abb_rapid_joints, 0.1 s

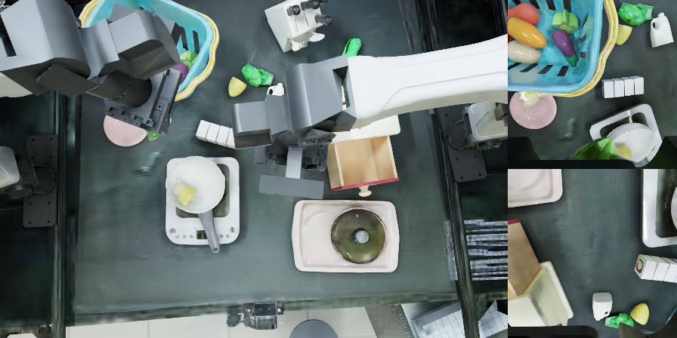R joints -3 116 107 -79 1 -77, 42 -76 140, 2 2 -100, 21 98 3, 65. L joints 17 93 88 -75 -4 -50, 48 165 181, 11 -15 -98, -45 -89 9, 44. Camera -114 4 721, 13 -1 -99, -11 -99 -1
T_ROB_R: MoveAbsJ [-2.5,116.0,106.8,-79.3,1.3,-77.0], vmax, fine, tool0;
T_ROB_R: g_MoveTo 64.6;
T_ROB_L: MoveAbsJ [16.8,93.1,87.9,-74.9,-4.0,-49.6], vmax, fine, tool0;
T_ROB_L: g_MoveTo 44.5;

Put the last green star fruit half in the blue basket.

T_ROB_R: MoveAbsJ [-12.5,127.1,115.0,-81.7,0.1,-86.3], vmax, fine, tool0;
T_ROB_R: g_MoveTo 64.3;
T_ROB_L: MoveAbsJ [30.3,99.6,96.0,-78.2,-4.7,-67.7], vmax, fine, tool0;
T_ROB_L: g_MoveTo 0.0;
